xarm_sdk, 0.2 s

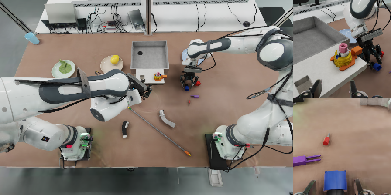R 376 -302 21, -76 9 -65, 13 99 -1, 57. L 273 21 291, 66 -54 -53, -63 -78 0, 42. Camera -54 20 937, 35 1 -94, -1 -100 -1
right.set_servo_cartesian([376.4, -301.8, 21.4, -178.7, -49.5, 171.8])
right.set_gripper_position(574)
left.set_servo_cartesian([273.0, 21.1, 290.9, 179.5, -58.2, -38.7])
left.set_gripper_position(425)

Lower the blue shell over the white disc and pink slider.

right.set_servo_cartesian([376.1, -302.2, 21.4, -178.5, -49.5, 171.7])
right.set_gripper_position(535)
left.set_servo_cartesian([273.1, 21.1, 290.9, 179.5, -58.1, -38.7])
left.set_gripper_position(423)
